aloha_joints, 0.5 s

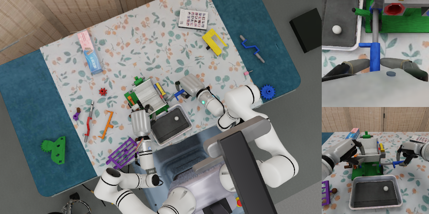R joints 85 -92 -21 -102 -11 75 1, 405 -101 65, -8 50 -86, 99 13 -1, 14, tips -11 77 128, -9 117 134, -17 87 82, -34 86 77, -53 91 74. L joints -53 -107 7 -95 50 99 17, 375 51 123, 24 -69 -68, 94 -1 34, 3, tips -5 80 130, -3 110 136, 7 85 85, 25 87 81, 44 93 78. Camera 255 77 1385, 10 -5 -99, -44 -90 0
[-0.927, -1.876, 0.120, -1.661, 0.873, 1.726, 0.303, 0.03, -0.005, 0.080, 0.130, -0.003, 0.110, 0.136, 0.007, 0.085, 0.085, 0.025, 0.087, 0.081, 0.044, 0.093, 0.078, 1.475, -1.602, -0.367, -1.788, -0.196, 1.309, 0.023, 0.14, -0.011, 0.077, 0.128, -0.009, 0.117, 0.134, -0.017, 0.087, 0.082, -0.034, 0.086, 0.077, -0.053, 0.091, 0.074]

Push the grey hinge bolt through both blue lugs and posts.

[-0.927, -1.876, 0.120, -1.661, 0.873, 1.726, 0.303, 0.00, -0.005, 0.080, 0.131, -0.003, 0.110, 0.136, 0.007, 0.085, 0.085, 0.025, 0.087, 0.081, 0.044, 0.093, 0.078, 1.507, -1.627, -0.334, -1.783, -0.155, 1.313, 0.003, 0.00, -0.011, 0.077, 0.128, -0.009, 0.117, 0.134, -0.017, 0.087, 0.082, -0.034, 0.086, 0.077, -0.053, 0.091, 0.074]
